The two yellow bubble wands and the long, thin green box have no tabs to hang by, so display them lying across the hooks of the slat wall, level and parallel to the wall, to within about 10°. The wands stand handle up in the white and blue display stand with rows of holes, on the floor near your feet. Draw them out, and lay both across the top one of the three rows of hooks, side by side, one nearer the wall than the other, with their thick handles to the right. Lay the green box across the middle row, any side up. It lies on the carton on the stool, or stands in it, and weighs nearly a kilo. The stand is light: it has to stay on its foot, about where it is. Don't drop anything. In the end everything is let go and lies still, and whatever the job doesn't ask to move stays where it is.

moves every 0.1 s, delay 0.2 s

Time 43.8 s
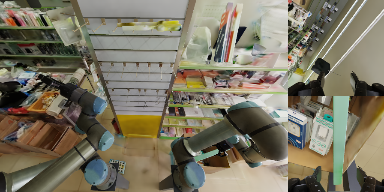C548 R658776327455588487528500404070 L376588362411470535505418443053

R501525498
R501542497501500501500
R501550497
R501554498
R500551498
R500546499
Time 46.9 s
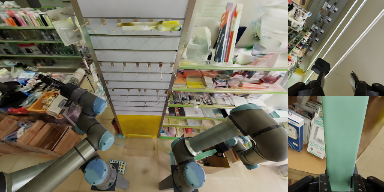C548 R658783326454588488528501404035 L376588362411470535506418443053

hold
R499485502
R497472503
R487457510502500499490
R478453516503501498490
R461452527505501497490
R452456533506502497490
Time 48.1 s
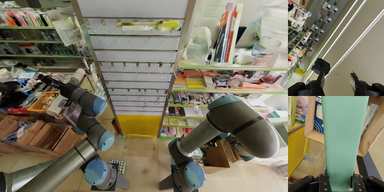C548 R631753344460592500525511404035 L376588362411470535506418443053

R441460535510502495490
R441458534510502495490
R441458533510502495490
R440458532511502496490
R440457531511501496490
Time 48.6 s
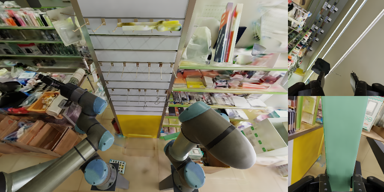C548 R604735360467593515523523406035 L376588362411470535506418443053

R440456529512501497490
R439456527513501497490
R439455525514501498490
R438454524514500498490
R438453520514500499490
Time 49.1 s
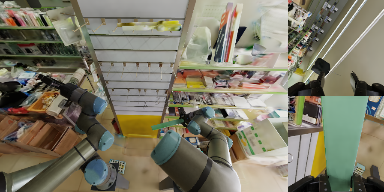C548 R576715374473591533523539411035 L376588362411470535506418443053

R437452518515500499490
R439450515516500500490
R439449513517499501490
R440447510518499502490
R440445509518499503490
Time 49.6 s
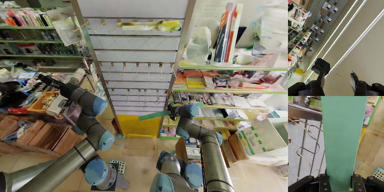C548 R545691383475579555524560424035 L376588362411470535506418443053

R442443507518499504490
R443442506519498505490
R443442505519498506490
R443441505519498507490
R443441505519498508490
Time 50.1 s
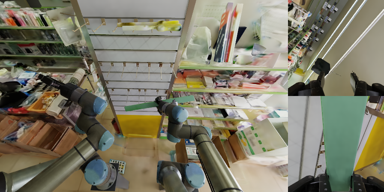C548 R521668386470561574522579443035 L376588362411470535506418443053

R443441505519498508490
R443441502520498508490
R443441500520498508490
R443442498520498509490
R443442498520498509490
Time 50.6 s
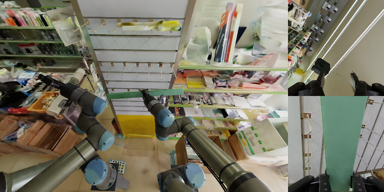C548 R492638388461528588511596474035 L376588362411470535506418443052

R449445511517499509490
R454448526514499509490
R473461545508500506490
R487473553504500503490
R499486557
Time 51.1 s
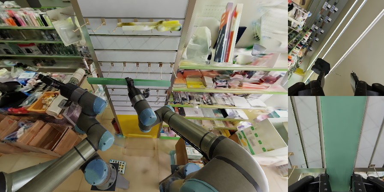C548 R470614396458500591498600499035 L376588362411470535506418443052

R499490555
R500498551
R501502549
R500514537
R500520527
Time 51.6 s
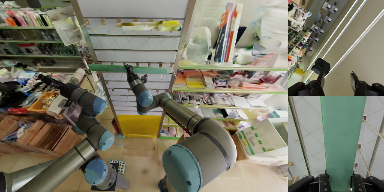C548 R470610418458499591498600500035 L376588362411470535506418443052

R500524513
R500522507
R500520501
R500518501
R500511501
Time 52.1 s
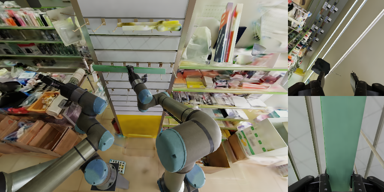C548 R470619427458499591498600500035 L376588362411470535506418443052

R500504501
hold
hold
hold
R500500499500500500530
R500500499500500500530
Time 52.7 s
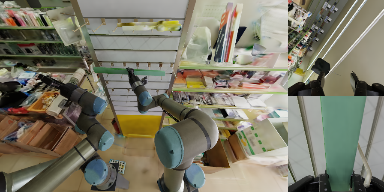C548 R470623428458499591498600500035 L376588362411470535506418443052

R500500498500500500530
R500499497501500500524
R499500486500500500511
R499501475
R499501455
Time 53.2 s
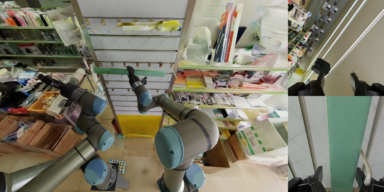C548 R470622427458499591498600501065 L376588362411470535506418443052

R499501444
R499501433
R499501432
R499501439
R499500448
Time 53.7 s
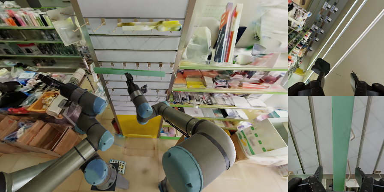C548 R470622404458499591498600500065 L376588362411470535506418443052

R499501471
R500501488
R500502500
R500502500
R499502500
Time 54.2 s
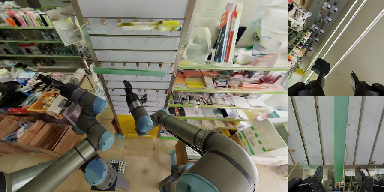C548 R469622388458499591498600500065 L376588362411470535506418443052

R499502500
R500502500
hold
hold
hold
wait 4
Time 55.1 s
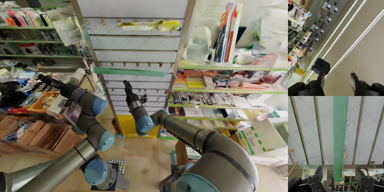C548 R469622388458499591498600500065 L376588362411470535506418443052

hold
hold
hold
hold
hold
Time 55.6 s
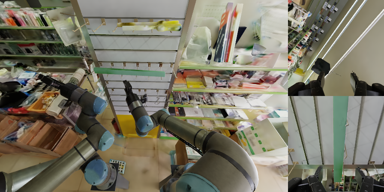C548 R469622388458499591498600500065 L376588362411470535506418443052

hold
hold
hold
hold
hold
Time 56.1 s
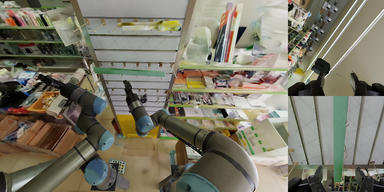C548 R469622388458499591498600500065 L376588362411470535506418443052

done
